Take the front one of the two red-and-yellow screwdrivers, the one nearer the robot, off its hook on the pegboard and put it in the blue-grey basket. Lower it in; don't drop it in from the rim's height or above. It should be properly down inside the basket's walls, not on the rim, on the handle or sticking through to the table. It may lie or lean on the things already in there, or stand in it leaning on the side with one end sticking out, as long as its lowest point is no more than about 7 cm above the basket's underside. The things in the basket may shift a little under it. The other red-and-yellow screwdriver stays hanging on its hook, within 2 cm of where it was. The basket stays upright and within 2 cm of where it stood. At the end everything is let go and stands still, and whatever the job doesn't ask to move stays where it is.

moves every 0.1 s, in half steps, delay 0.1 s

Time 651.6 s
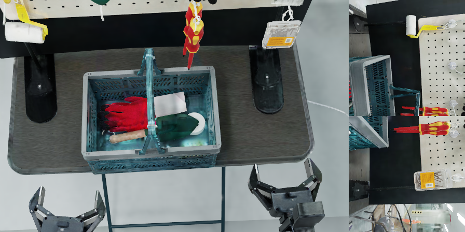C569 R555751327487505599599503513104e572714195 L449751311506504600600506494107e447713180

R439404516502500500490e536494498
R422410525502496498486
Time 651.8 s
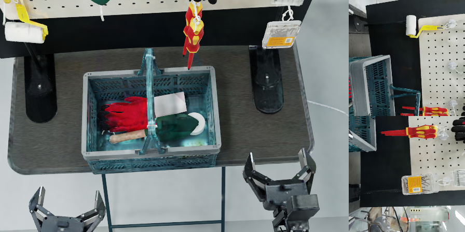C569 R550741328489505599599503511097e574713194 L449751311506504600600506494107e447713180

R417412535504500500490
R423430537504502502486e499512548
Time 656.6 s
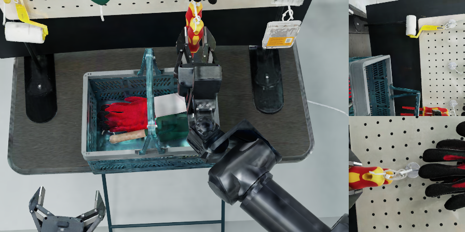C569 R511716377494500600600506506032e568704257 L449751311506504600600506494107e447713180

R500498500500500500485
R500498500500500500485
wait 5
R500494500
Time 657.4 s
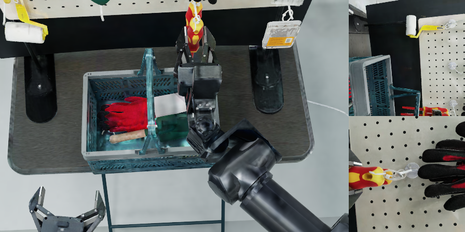C569 R511716377494500600600506506032e568704257 L449751311506504600600506494107e447713180

R500490498
R503486490
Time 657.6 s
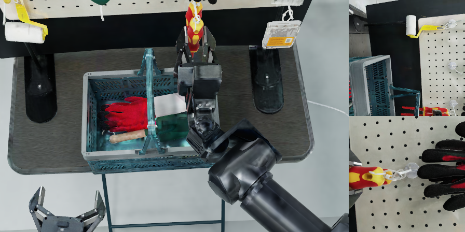C569 R511715377494500600600506506032e569704257 L449751311506504600600506494107e447713180

R507488484
R510492475e536496496
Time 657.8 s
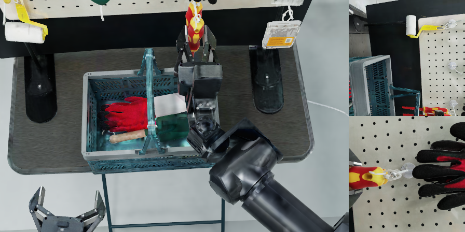C569 R511713376494500600600506506032e571704257 L449751311506504600600506494107e447713180

R510494471e538496497
R505492480
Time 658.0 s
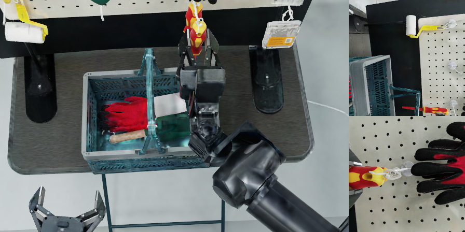C569 R512713374494501600600507506032e573704256 L449751311506504600600506494107e447713180

R501496484
R499504480
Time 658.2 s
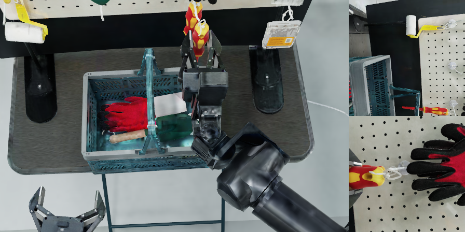C569 R513711372494500600600506506032e576703256 L449751311506504600600506494107e447713180

R499504478
R497504480
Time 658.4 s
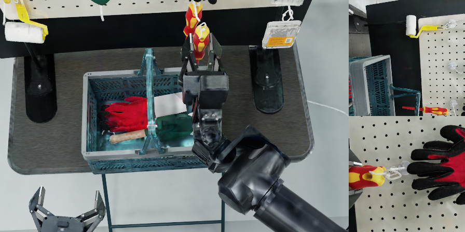C569 R513711370494500600600506506032e577704255 L449751311506504600600506494107e447713180

R497504482
R499504482e514496499
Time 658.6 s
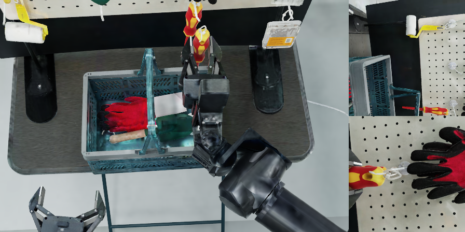C569 R513711369494500600600506506032e578704254 L449751311506504600600506494107e447713180

R499504484e516496499
R497500492
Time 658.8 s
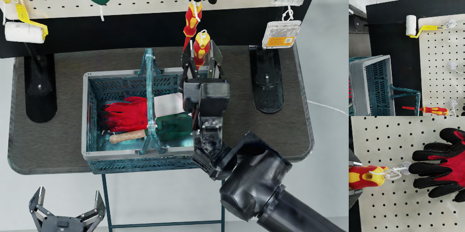C569 R513712367494500600600506506032e579704254 L449751311506504600600506494107e447713180

R496498498
hold
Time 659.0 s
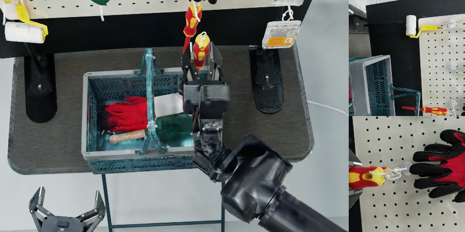C569 R513712366494500600600506506032e580704254 L449751311506504600600506494107e447713180

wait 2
R494522498489502511490
R490544495478508525490
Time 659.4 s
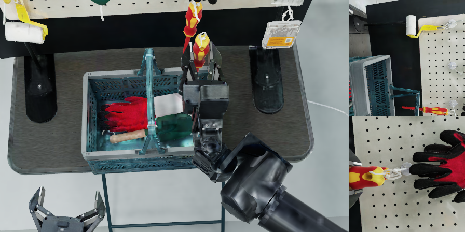C569 R513712366494501600600508506032e579704254 L449751311506504600600506494107e447713180

R486554493474510528490
R486556493474510528490
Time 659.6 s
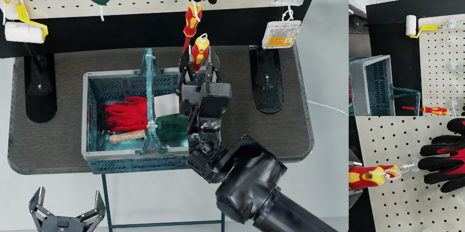C569 R511718366497512599598520501032e575705253 L449751311506504600600506494107e447713180

R488556495474510528490
R488558495474512528490
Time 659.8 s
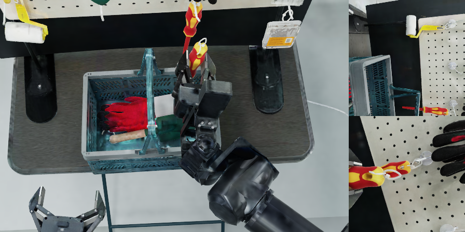C569 R511722366498518598596527497032e573706252 L449751311506504600600506494107e447713180

R488556493472512528490e474502500
R486556493472510528490e480500505
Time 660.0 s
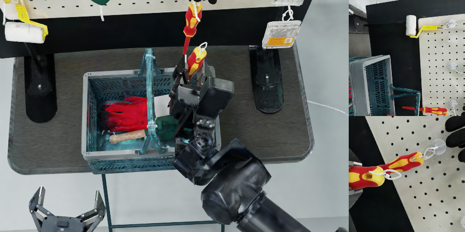C569 R510728365500528596593536490032e569707251 L449751311506504600600506494107e447713180

R486550497476508526490
R484550497476510528490
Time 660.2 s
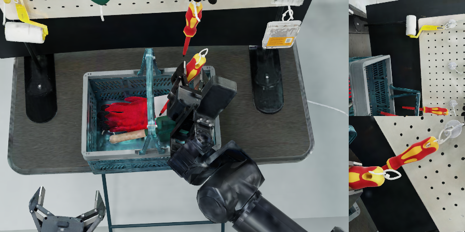C569 R508734364500537593588544483032e567707251 L449751311506504600600506494107e447713180

R486554495474512528490
R486556493472510528490e483496509
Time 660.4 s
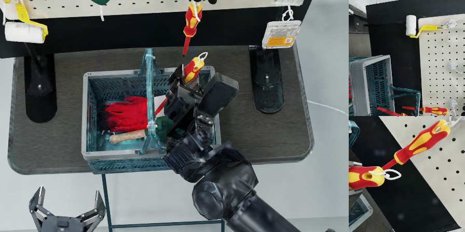C569 R507741364499547588581552473032e564708251 L449751311506504600600506494107e447713180

R488554493474510528490e489492513
R490548497476510526490
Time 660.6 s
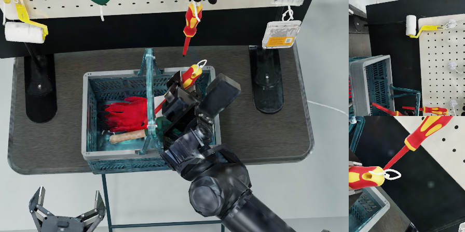C569 R506747363497556583574557465032e562707252 L449751311506504600600506494107e447713180

R486550497474510526490
R484550497474510528490
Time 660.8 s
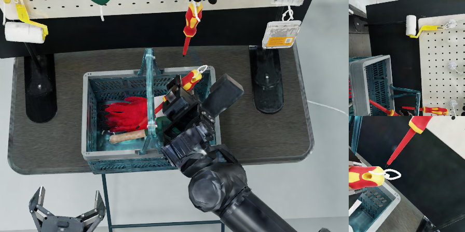C569 R504752362494563578567560457032e560707253 L449751311506504600600506494107e447713180

R486550497474510528490e489488519
R488550497474510528490e494484524
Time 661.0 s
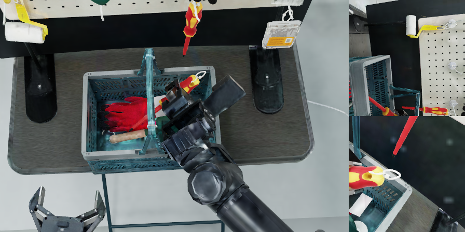C569 R503756362490568573560562450032e558706253 L449751311506504600600506494107e447713180

R490554501478508523490
R490560501478508523490
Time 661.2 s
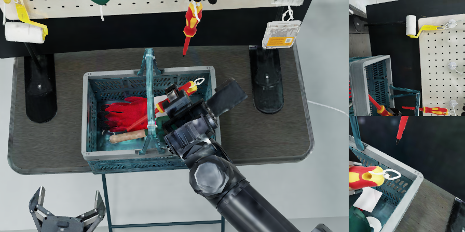C569 R502762361486573567553563443032e557705256 L449751311506504600600506494107e447713180

R490540499485506515490
R496530506494504506490
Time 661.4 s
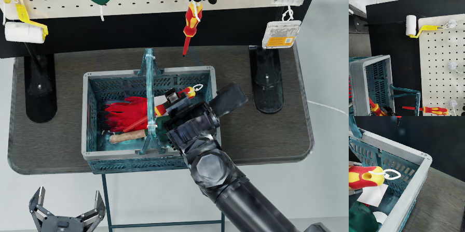C569 R501768361482577562547562437032e555704257 L449751311506504600600506494107e447713180

R491532507
R494536504498498500490
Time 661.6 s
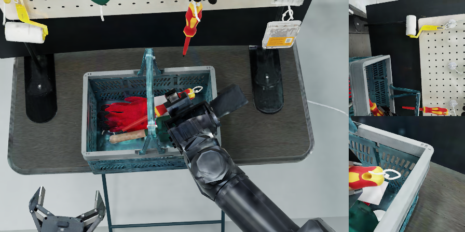C569 R500771361481577561544562435032e554702259 L449751311506504600600506494107e447713180

R496520504
R498514506
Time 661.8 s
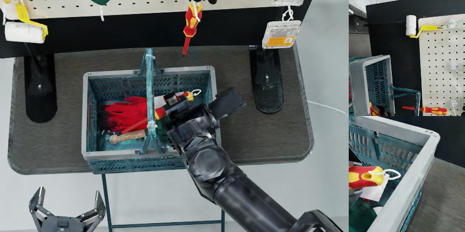C569 R500775362480578560544561434032e553700261 L449751311506504600600506494107e447713180

R496516504
R498516504
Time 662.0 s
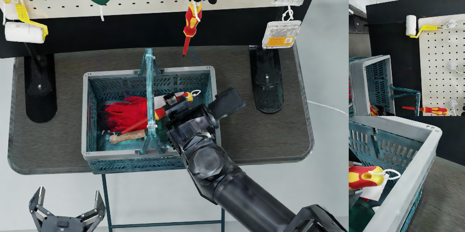C569 R499776362480578560543562434032e553699263 L449751311506504600600506494107e447713180

R498512504
R498510506
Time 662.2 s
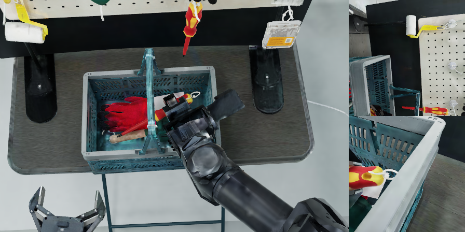C569 R499778362480578560543561434032e552697265 L449751311506504600600506494107e447713180

R498510506
R499508508
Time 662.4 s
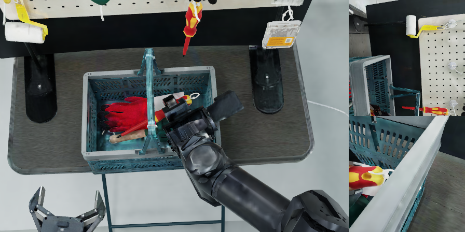C569 R499780362480578559543561434032e551695267 L449751311506504600600506494107e447713180

R499502508
R501496508504498496490
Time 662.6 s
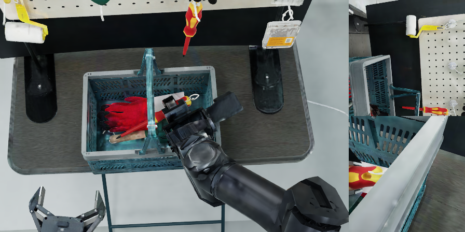C569 R499781362480578559543561434032e551693269 L449751311506504600600506494107e447713180

R500496504
hold
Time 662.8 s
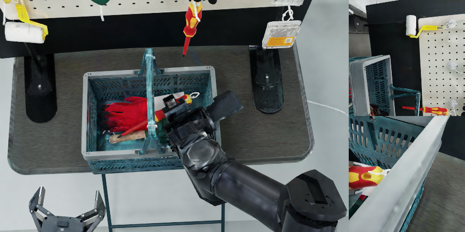C569 R499781363480577560544562435032e551692270 L449751311506504600600506494107e447713180

hold
hold
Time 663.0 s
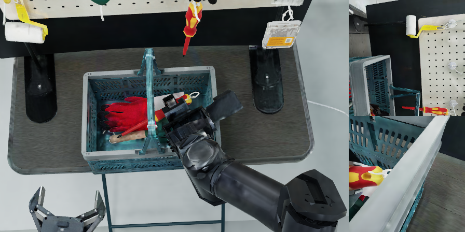C569 R499781363480577560544562435032e551692270 L449751311506504600600506494107e447713180

hold
R500500500500500500514
R500500500500500500513
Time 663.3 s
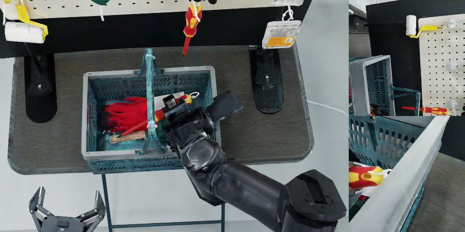C569 R499781363480577560544562435033e551692270 L449751311506504600600506494107e447713180

R500500500500500500511
hold
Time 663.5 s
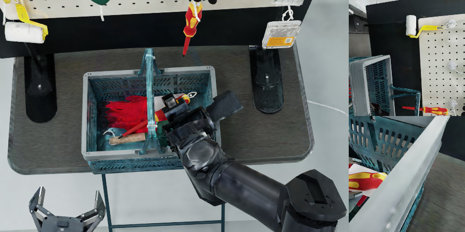C569 R499781363480577560544562435042e551692270 L449751311506504600600506494107e447713180

hold
hold
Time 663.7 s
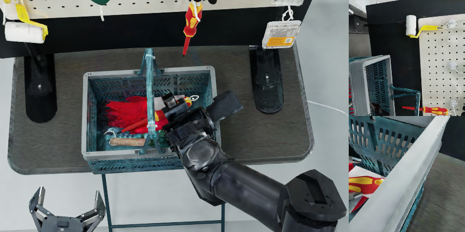C569 R499781363480577560544562435043e551692270 L449751311506504600600506494107e447713180

hold
R503476486
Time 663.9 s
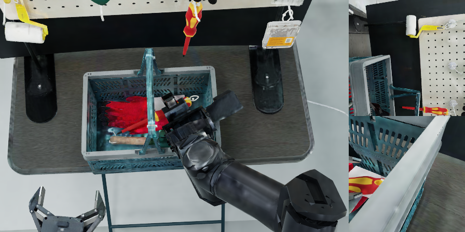C569 R499781363480577560544562435044e551692270 L449751311506504600600506494107e447713180

R508450472
R511432463
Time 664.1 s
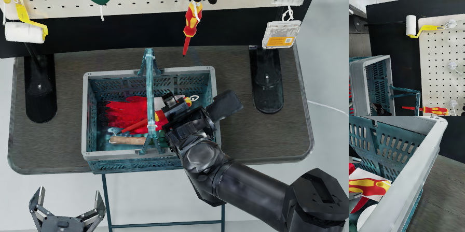C569 R499777361481577561544562435044e556692270 L449751311506504600600506494107e447713180

R513424461
R511414463
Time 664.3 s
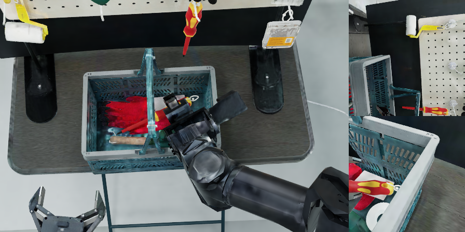C569 R500770357481577560544562435044e565692270 L449751311506504600600506494107e447713180

R510410465
R510406467
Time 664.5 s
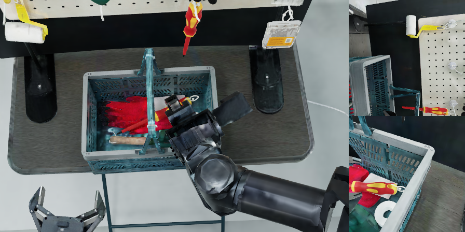C569 R501762353481578560544561434044e573691270 L449751311506504600600506494107e447713180

R510404469
R508412472
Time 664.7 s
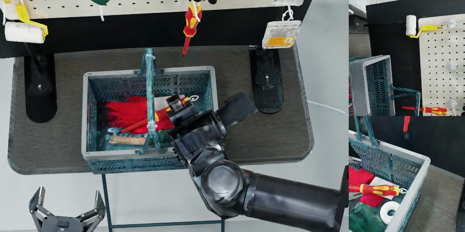C569 R503753349481578560544561434044e578690270 L449751311506504600600506494107e447713180

R508420476
R503454486
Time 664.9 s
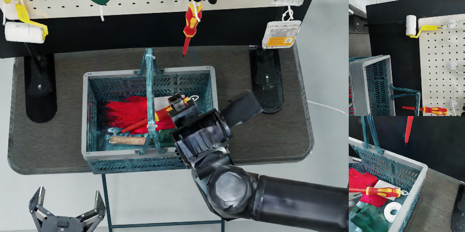C569 R503745346481578560544561434044e582688271 L449751311506504600600506494107e447713180

R502482498
hold
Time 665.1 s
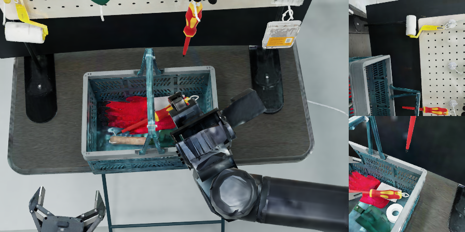C569 R503741345480577560544562435044e584687271 L449751311506504600600506494107e447713180

hold
hold
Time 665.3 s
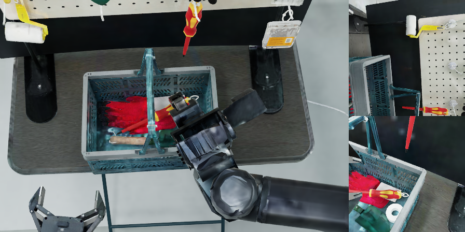C569 R504741345480577560544562435044e584686271 L449751311506504600600506494107e447713180

hold
hold
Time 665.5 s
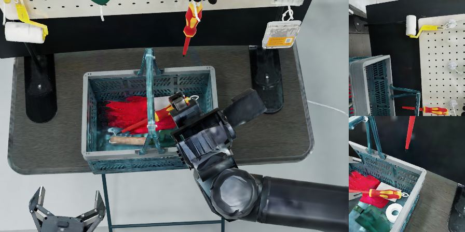C569 R504741345480577560544562435044e584686271 L449751311506504600600506494107e447713180

hold
hold
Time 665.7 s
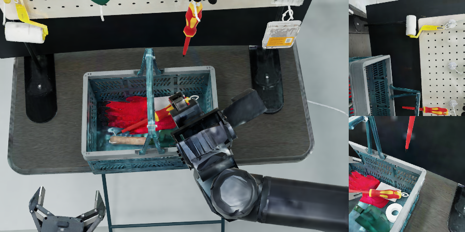C569 R504741345480577560544562435044e584686271 L449751311506504600600506494107e447713180

hold
hold
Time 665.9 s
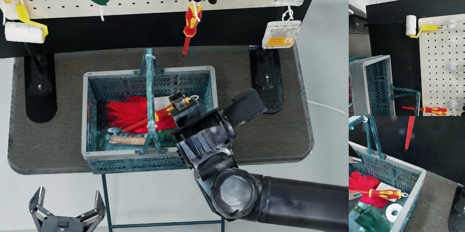C569 R504741345480577560544562435044e584686271 L449751311506504600600506494107e447713180

hold
hold
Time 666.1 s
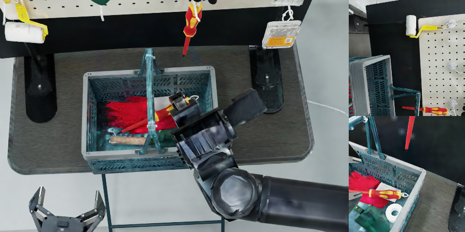C569 R504741345480577560544562435044e584686271 L449751311506504600600506494107e447713180

hold
hold
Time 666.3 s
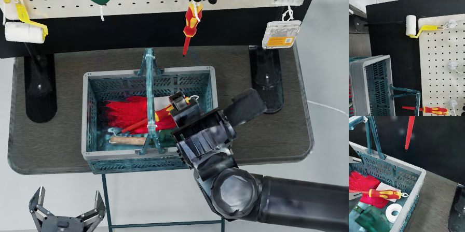C569 R504741345480577560544562435044e584686271 L449751311506504600600506494107e447713180

done
